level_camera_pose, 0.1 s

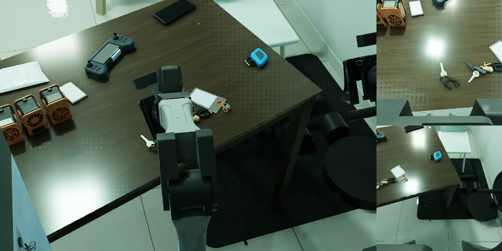R 405 783 789, -20 67 72, 96 -1 27, 73. L -72 918 788, -32 76 56, 87 0 50, 28. Camera 1094, 0 75 66, 100 0 0
R601696447480567572596499527073 L482729447468576556587500550028

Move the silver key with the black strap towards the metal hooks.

L480739455463578551581500558029
